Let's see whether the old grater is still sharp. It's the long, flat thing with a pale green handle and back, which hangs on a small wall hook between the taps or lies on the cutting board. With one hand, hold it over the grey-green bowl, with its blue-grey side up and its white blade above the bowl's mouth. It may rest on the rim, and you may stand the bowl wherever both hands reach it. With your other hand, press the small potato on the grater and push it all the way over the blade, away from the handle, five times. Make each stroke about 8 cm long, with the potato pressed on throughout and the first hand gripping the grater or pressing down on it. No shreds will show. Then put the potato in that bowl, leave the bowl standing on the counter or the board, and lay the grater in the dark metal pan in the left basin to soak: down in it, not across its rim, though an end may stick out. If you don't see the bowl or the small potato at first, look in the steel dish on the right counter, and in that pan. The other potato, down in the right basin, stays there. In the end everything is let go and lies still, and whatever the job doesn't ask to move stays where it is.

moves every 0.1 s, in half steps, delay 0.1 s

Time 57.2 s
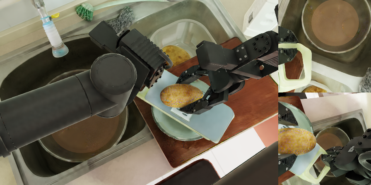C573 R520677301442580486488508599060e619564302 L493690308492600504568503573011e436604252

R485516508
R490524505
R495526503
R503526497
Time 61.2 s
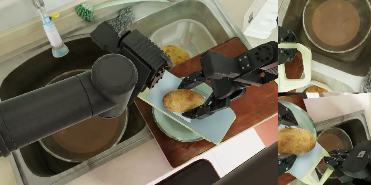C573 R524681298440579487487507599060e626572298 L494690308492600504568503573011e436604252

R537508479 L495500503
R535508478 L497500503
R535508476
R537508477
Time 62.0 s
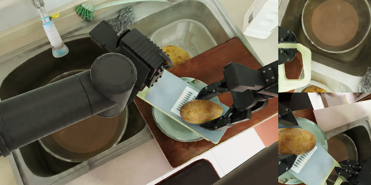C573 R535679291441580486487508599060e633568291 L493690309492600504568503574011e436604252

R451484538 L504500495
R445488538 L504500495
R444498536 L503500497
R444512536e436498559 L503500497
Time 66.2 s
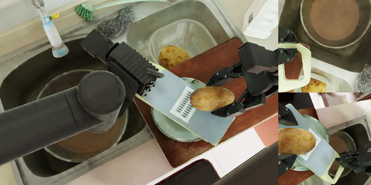C573 R540672297442580485487509599059e631555286 L494689309500599517567487573011e429606246

R534484543 L496498499520498486490
R533484541 L497500495517498487490
R537478546 L501496503525496483490
R532484542 L497500497517498487490
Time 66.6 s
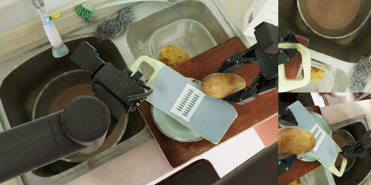C573 R547668305442580485487509599059e631550283 L494688310511594533563467571011e422609238

R518492523502500501490 L499500496520498486490
R510496508 L499494502530496480490
R509500505 L495500490529496478490
R504500501 L495500490529498478490e476534420
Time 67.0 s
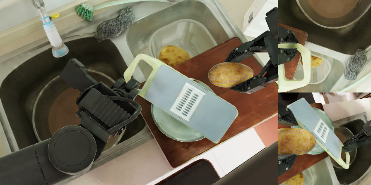C573 R550666309441580486487508599059e631548282 L494687310522583550556447564011e416612227

R498502499 L491496489530496479490e479532417
R495504496 L491494484529496478490
R490504492501500498490 L483484475529496478490
R487506489 L475476466530498479490
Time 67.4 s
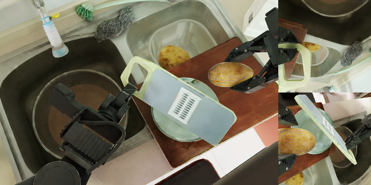C573 R550666309441580486487508599059e631548282 L493685309532568566546428552011e412617213

R480506485499498496490 L469472456525498481490
R477510482500498494490 L462468449520496484490
R474508483500498494490 L467466455520498486490
R470510477501500492490 L452484480511498498490
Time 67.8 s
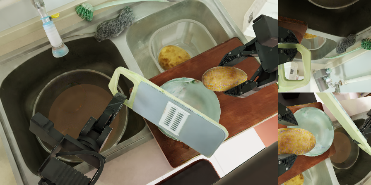C573 R546668307445582487487508599059e630549284 L486677300540546580532412535011e407614194

R460512474501498492490 L435498504504496508490
R456512466499496491490 L424496519505496510490e494482473
R472508478 L448494516506496506490e498492480
R467510474500496494490 L447496514504496506490
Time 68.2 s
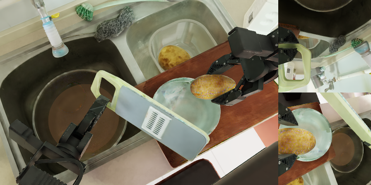C573 R539670303450586487488508599059e627552290 L475677299537544582533411532011e406609186

R457518471502498488490 L439498513504498508490
R444518458500496487490 L416494523506494513490
R466514470498496493490e458510538 L446494516504496508490
R482524477499496496490e469516530 L449494514504498506490
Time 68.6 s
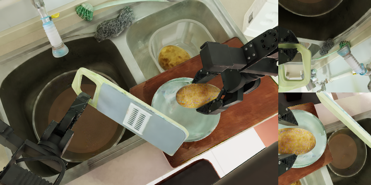C573 R531672298456589488488507599059e618553298 L463677302533544583537413531011e405606184

R485536487500500494490 L435494516506498508490
R482540484500498494490 L415494522504494512490
R489526488 L446492516504496508490
R497532491 L449496514504496508490
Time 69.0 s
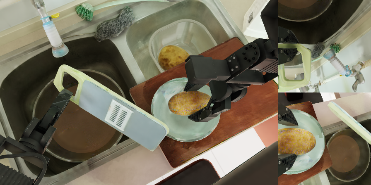C573 R527678295459591488487507599059e611556304 L452677304529544585541414530011e405604182

R498546499 L436502514505496510490
R503554497 L418502517506494513490
R504554495 L423512514508494513490
R503554497e487546519 L427520511508494515490e505514497
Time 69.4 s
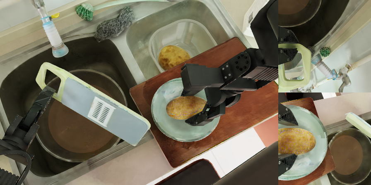C573 R527687295459591488487507599059e607561308 L440678306524543587546416529011e405603182

R503554497e490546518 L430530506505492516490e505518497
R503532497 L435536505505492516490
R501512496 L439542505506492519490
L447542501504492518490
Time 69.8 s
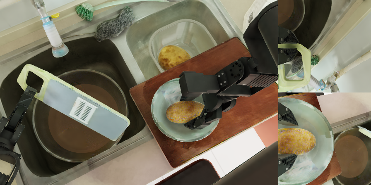C573 R528695294460591488487508599059e605568311 L428683308516542589553420528011e405606182

L460550499499490523490
L465554503497488528490
L486558504492488529490
L497558501488486530490
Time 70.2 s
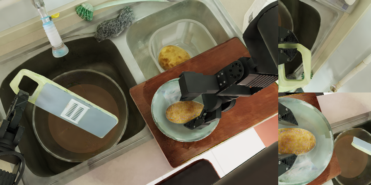C573 R527695294460591488487508599059e604568311 L418694309499544590566433534011e407613187

L508552503488488530490
L507550504488488530490
L503550505483486524490e525544532
L503548505480486521490e523538531
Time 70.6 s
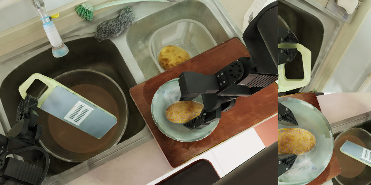C573 R527695294460591488487507599059e604568311 L418706309480551584574452547011e411621194

L494540506478484514490
L491538508474486508490
L484534511471484505490
L480530514472484501490
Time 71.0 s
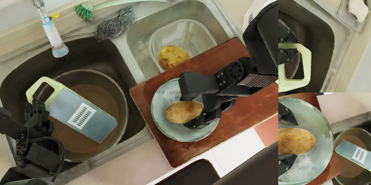C573 R527695294460591488487507599059e604568311 L418717308466564569571470563011e415626202

L482526517472484501490
L478526516470482501490
L482522517473484499490
L480516516478486501490
